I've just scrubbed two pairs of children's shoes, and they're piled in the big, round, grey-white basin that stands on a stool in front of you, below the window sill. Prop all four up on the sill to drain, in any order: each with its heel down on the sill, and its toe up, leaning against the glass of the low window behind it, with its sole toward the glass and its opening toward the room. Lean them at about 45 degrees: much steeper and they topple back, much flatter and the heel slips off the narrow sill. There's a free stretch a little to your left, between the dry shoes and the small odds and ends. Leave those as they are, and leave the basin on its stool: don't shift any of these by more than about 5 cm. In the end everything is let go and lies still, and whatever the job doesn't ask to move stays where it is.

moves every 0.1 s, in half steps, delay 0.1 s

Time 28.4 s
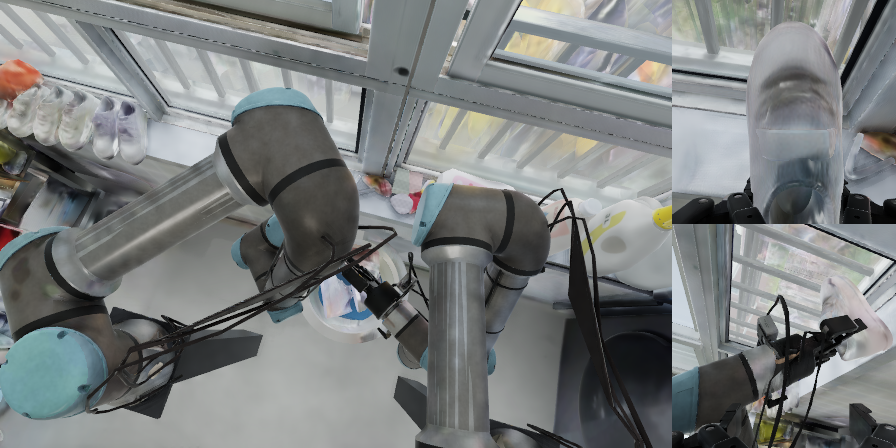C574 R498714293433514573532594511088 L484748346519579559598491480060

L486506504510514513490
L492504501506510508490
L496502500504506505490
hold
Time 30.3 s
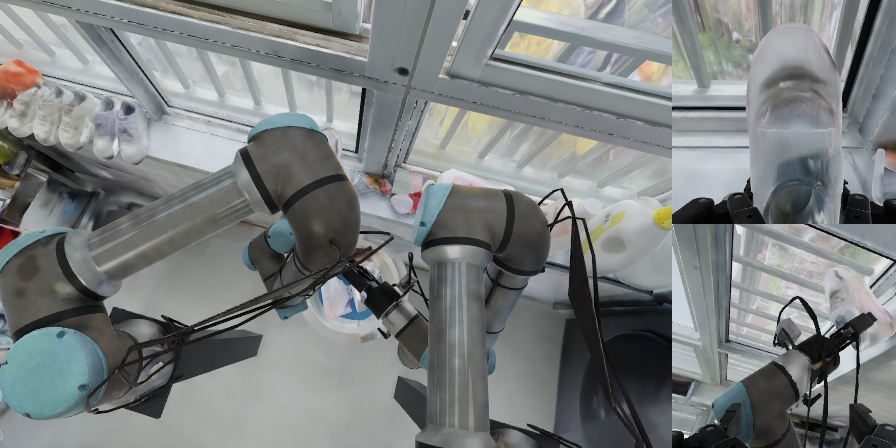C574 R498714293433514573531594511088 L484754357522566572596498472060

hold
hold
hold
hold
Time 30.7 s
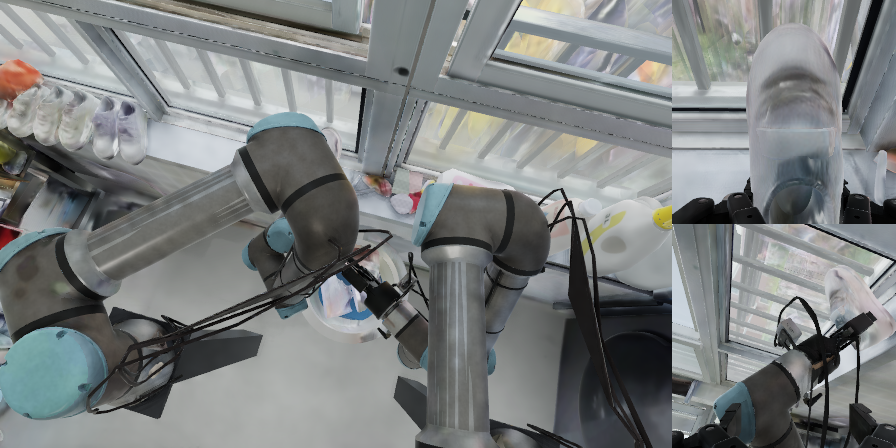C574 R498714293433514573531594511088 L484755357523566572596498472060

hold
L498498496500500500528
L498498496500500500528
L496490486500500500528
L493482479501500502528
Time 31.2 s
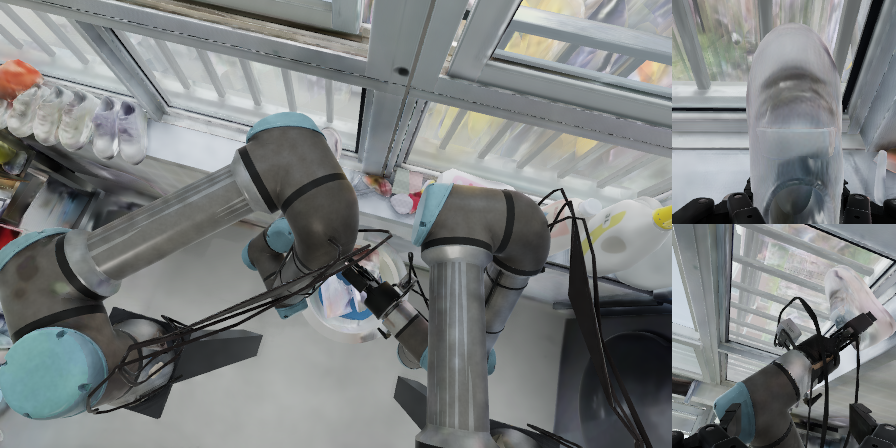C574 R498714293433514573532594511088 L484755357523566572596498472061

L491474471501500502526
L493468466500500500510
L493464464
L493464464
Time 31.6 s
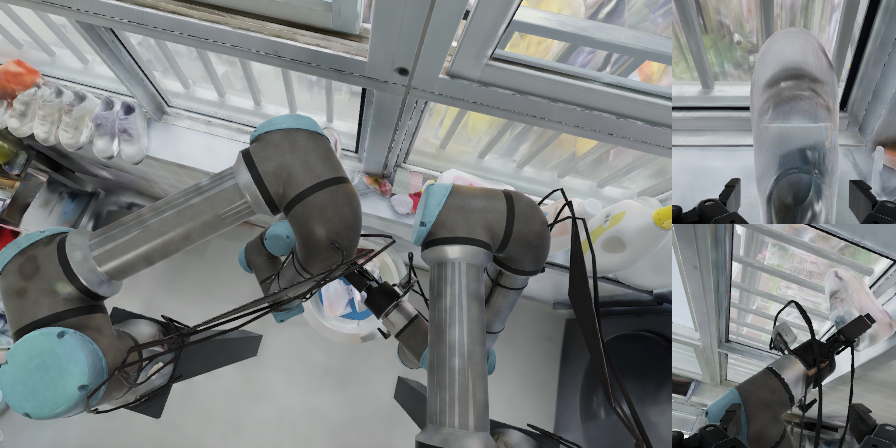C574 R498714293433514573532594511088 L483753354522566572596498472087

L494466468
L494466468
L494466468
L493466466
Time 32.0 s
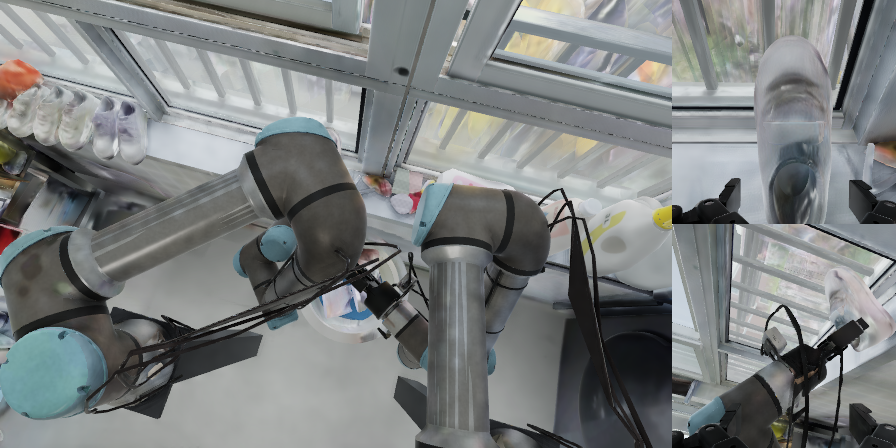C574 R498714293433514573532594511088 L482749350522566572596498472087

L493464464
L493464464
L492464462
L494468468
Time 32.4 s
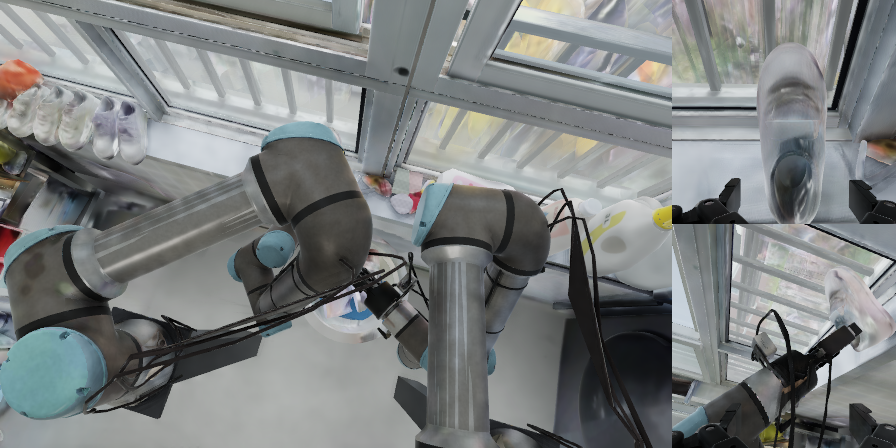C574 R498714293433514573532594511088 L480745346522566572596498472087

L496476476
L498482486
L500488491
L502492495
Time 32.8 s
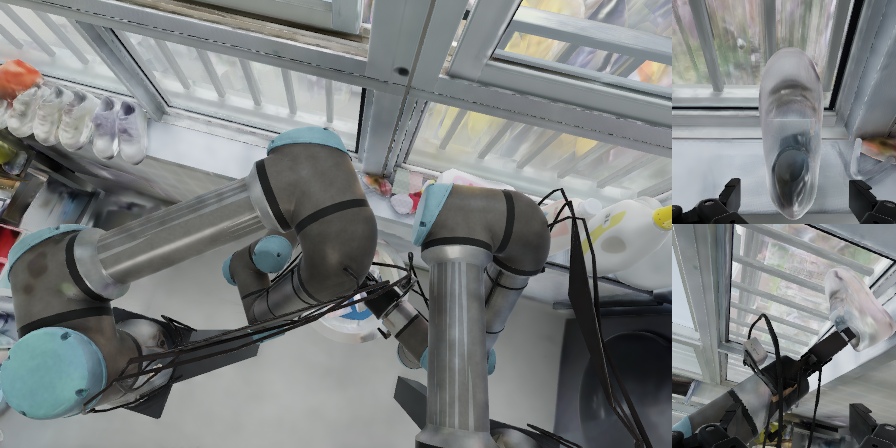C574 R498714293433514573532594511088 L480742343522566572596498472087

L503494497
L503496497
L502496499
hold
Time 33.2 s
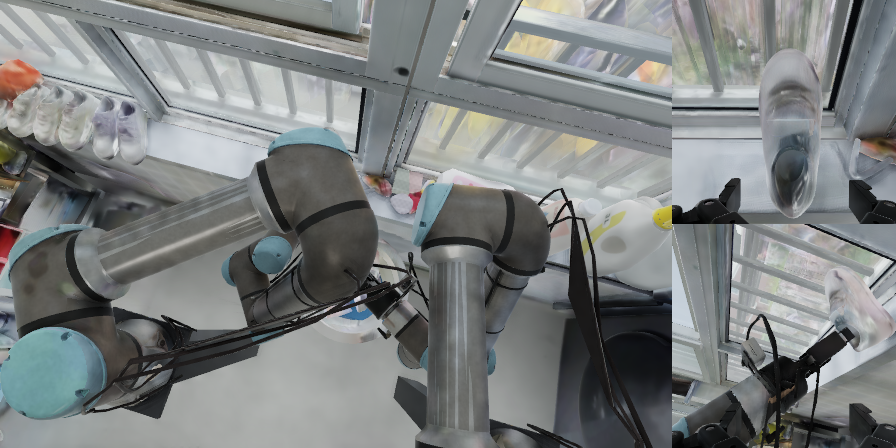C574 R498714293433514573532594511088 L480742343522566572596498472087

hold
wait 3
L482500508
L434496530498498501500
L370488552496498502500
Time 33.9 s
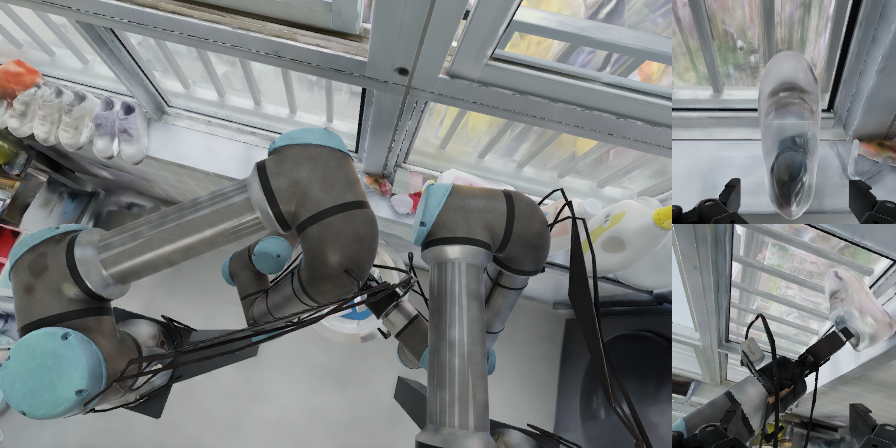C574 R498714293433514573532594511088 L479741343523566572596498472087

L306478565
L266466566
L307470549
L317466536502502499500
